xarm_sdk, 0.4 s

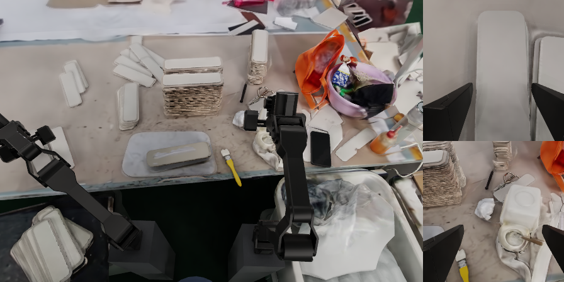R 353 -229 269, 76 1 -65, -1 -100 -3, 86. L 339 683 50, 37 31 -87, 63 -78 -1, 64. Camera -180 -38 947, 54 0 -84, 3 -100 2
right.set_servo_cartesian([353.2, -229.0, 268.7, -177.6, -49.5, -2.3])
right.set_gripper_position(850)
left.set_servo_cartesian([339.2, 683.2, 50.1, -179.5, -29.0, 38.9])
left.set_gripper_position(637)

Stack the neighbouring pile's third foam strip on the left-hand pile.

right.set_servo_cartesian([353.3, -229.1, 268.8, -177.7, -49.5, -2.3])
left.set_servo_cartesian([356.7, 643.4, 61.6, -179.4, -29.1, 35.2])
left.set_gripper_position(655)
